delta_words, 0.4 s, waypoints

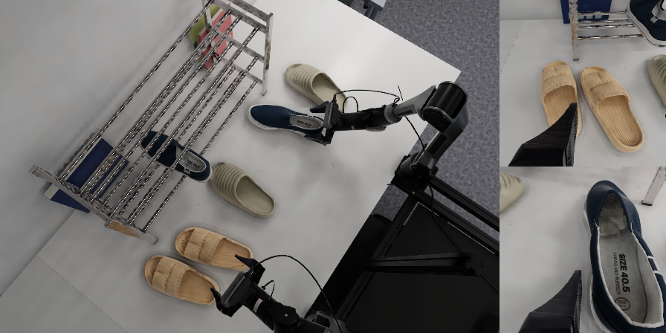R 215 1147 472, -80 58 17, 22 1 98, 95. L -54 999 -21, -64 59 49, 60 0 80, 99. Camera 1193, 0 96 27, 100 0 0

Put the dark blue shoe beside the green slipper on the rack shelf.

R left 2 up 1 near 2 ccw 1 tipleft 1 close 68 L right 0 open 1
